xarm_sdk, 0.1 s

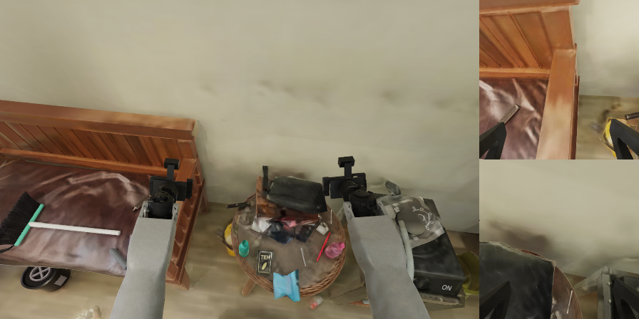R 608 -294 392, 80 -8 -60, 2 -99 16, 89. L 598 288 388, 78 9 -61, -2 -99 -16, 89. Base. Head 0 53. Camera 158 60 1108, 60 0 -80, 0 -100 0
right.set_servo_cartesian([607.9, -294.0, 392.2, 164.7, -51.8, 13.3])
right.set_gripper_position(843)
left.set_servo_cartesian([598.4, 288.4, 388.5, -165.3, -50.6, -12.4])
left.set_gripper_position(843)
base.move(0.0, 0.0, 0.0)
head.move(0.0, 53.1)

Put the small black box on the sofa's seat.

right.set_gripper_position(850)
base.move(9.6, -1.1, -0.1)
